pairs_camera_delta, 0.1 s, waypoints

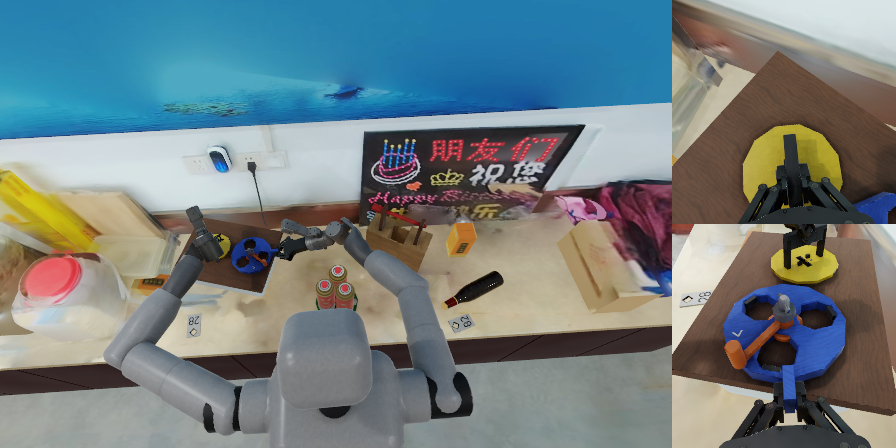R -219 103 1249, -89 27 37, -3 -84 55, 10. L -454 62 1246, -31 -4 95, 86 -45 26, 12. Camera 1249, -2 -55 -83

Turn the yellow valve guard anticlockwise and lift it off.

R: position x=+0 y=-1 z=+1 rotation rx=+0.1 ry=+0.2 rz=+0.0 grip=-10 | L: position x=-4 y=+5 z=+3 rotation rx=-0.3 ry=-0.6 rz=-0.1 grip=-12
